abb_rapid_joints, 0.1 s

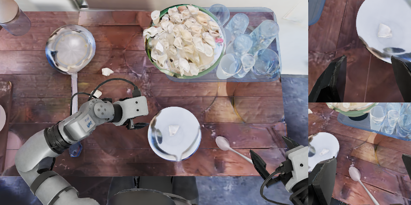R joints 38 -61 -98 -35 71 80 52, 165 -277 244, 74 33 -58, 38 -92 -3, 80. L joints -70 63 -50 -22 -58 56 -34, 262 21 110, 9 -67 -73, -99 -16 3, 54. Camera 150 -7 865, 19 0 -98, 0 -100 0
T_ROB_R: MoveAbsJ [38.2,-61.4,-97.9,-34.5,71.3,79.9,52.3], vmax, fine, tool0;
T_ROB_R: g_MoveTo 79.8;
T_ROB_L: MoveAbsJ [-70.1,62.8,-49.8,-22.1,-57.8,55.7,-33.5], vmax, fine, tool0;
T_ROB_L: g_MoveTo 54.4;

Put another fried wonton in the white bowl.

T_ROB_L: MoveAbsJ [-63.7,69.0,-46.9,-17.8,-51.7,47.0,-41.0], vmax, fine, tool0;
T_ROB_L: g_MoveTo 54.9;
